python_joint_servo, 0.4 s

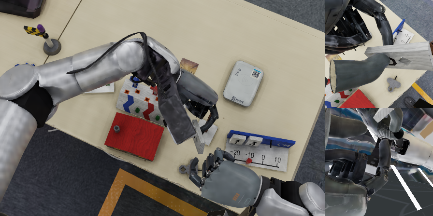R joints -64 -31 70 -111 70 -15 -23, 305 -15 364, 69 52 -51, -56 82 9, 21, tips -44 150 33, -12 171 84, -19 121 31, -40 123 35, -59 115 34. L joints -69 18 -59 -79 38 -54 25, 361 28 327, -63 -25 -73, -54 82 19, 8, tips 45 -121 79, 40 -141 116, 16 -111 61, -1 -116 67, -23 -112 66. Camera 140 -5 1228, 25 13 -96, 47 -88 0
right.servo_j([-1.114, -0.541, 1.227, -1.937, 1.230, -0.267, -0.397])
right.gripper.move(0.021)
right.move_thumb(-0.044, 0.150, 0.033)
right.move_index(-0.012, 0.171, 0.084)
right.move_middle(-0.019, 0.121, 0.031)
right.move_ring(-0.040, 0.123, 0.035)
right.move_little(-0.059, 0.115, 0.034)
left.servo_j([-1.196, 0.309, -1.027, -1.371, 0.665, -0.948, 0.439])
left.gripper.move(0.008)
left.move_thumb(0.045, -0.121, 0.079)
left.move_index(0.040, -0.141, 0.116)
left.move_middle(0.016, -0.111, 0.061)
left.move_ring(-0.001, -0.116, 0.067)
left.move_little(-0.023, -0.112, 0.066)

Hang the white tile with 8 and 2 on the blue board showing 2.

right.servo_j([-1.115, -0.541, 1.228, -1.939, 1.230, -0.265, -0.397])
right.gripper.move(0.024)
right.move_index(-0.012, 0.170, 0.084)
left.servo_j([-1.335, 0.270, -1.168, -1.238, 0.717, -1.042, 0.334])
left.gripper.move(0.000)
left.move_index(0.040, -0.140, 0.116)
